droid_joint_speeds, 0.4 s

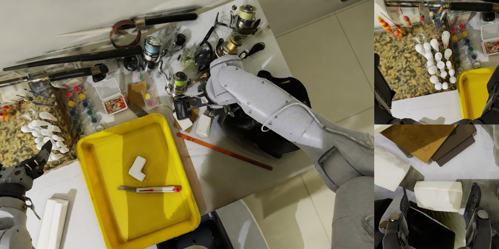R joints -43 -48 35 -82 -47 -48 71, 419 -240 23, 2 11 -99, 99 -15 0, 75. L joints 88 -84 -93 -126 77 -8 -64, 460 242 231, 81 -14 -58, -17 -99 0, 121. Camera 298 -105 907, 9 -5 -99, -39 -92 1

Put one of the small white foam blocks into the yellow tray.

[0.02, 0.01, -0.04, 0.02, -0.02, 0.01, -0.05, 0.58, 0.00, 0.00, 0.00, 0.00, 0.00, 0.00, 0.00, 0.00]
